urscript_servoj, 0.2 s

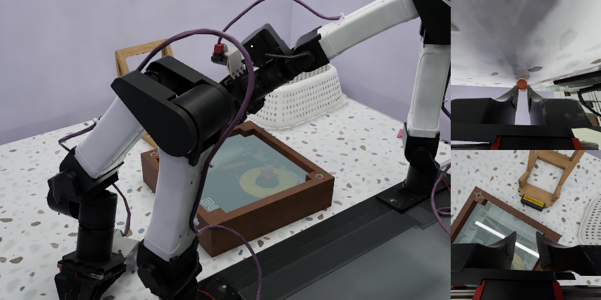R joints 44 91 60 -7 12 9, 335 -29 124, 69 37 -62, 47 -88 0, 48. L joints 21 76 28 -48 -23 76, 85 445 17, -25 33 -91, -82 -57 2, 20. Camera -515 570 654, 71 -49 -51, -57 -82 0
servoj([0.7727, 1.5855, 1.0393, -0.1260, 0.2058, 0.1652]) # right
rq_move(114) # right
servoj([0.3700, 1.3201, 0.4830, -0.8389, -0.4063, 1.3324]) # left
rq_move(197) # left

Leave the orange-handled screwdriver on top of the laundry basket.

rq_move(112) # right
servoj([0.3669, 1.2315, 0.5741, -1.0331, -0.4031, 1.3292]) # left
rq_move(255) # left
